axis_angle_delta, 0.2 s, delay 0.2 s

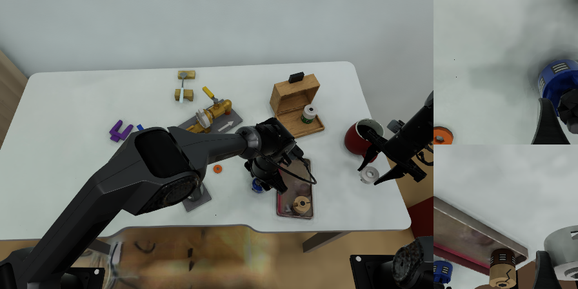R 234 -360 112, -25 35 -91, -81 -59 0, 39. L 251 -102 55, 0 0 -100, -83 -56 0, 38. Camera -10 0 728, 48 2 -87, -3 -100 -3

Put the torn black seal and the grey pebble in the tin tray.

right position: 0.0 0.0 0.0; gripper: 0.0
left position: -0.1 0.1 -0.2; rotation: -0.93 -0.36 0.06 0.2; gripper: 3.8
